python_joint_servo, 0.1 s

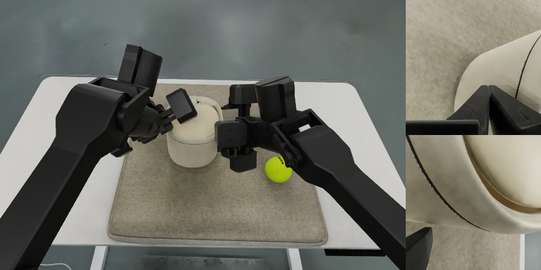R joints 29 100 90 -29 -10 -75, 426 17 135, 59 51 -63, 69 10 72, 70. L joints -12 93 98 -63 -2 -42, 393 168 152, 52 -8 -85, 41 -85 33, 0. Camera 98 58 576, 55 2 -83, 7 -100 2
right.servo_j([0.504, 1.751, 1.573, -0.514, -0.168, -1.316])
right.gripper.move(0.070)
left.servo_j([-0.216, 1.630, 1.716, -1.099, -0.033, -0.738])
left.gripper.move(0.000)

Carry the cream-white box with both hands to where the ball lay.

right.servo_j([0.531, 1.728, 1.539, -0.482, -0.185, -1.298])
left.servo_j([-0.191, 1.590, 1.672, -1.093, 0.010, -0.707])
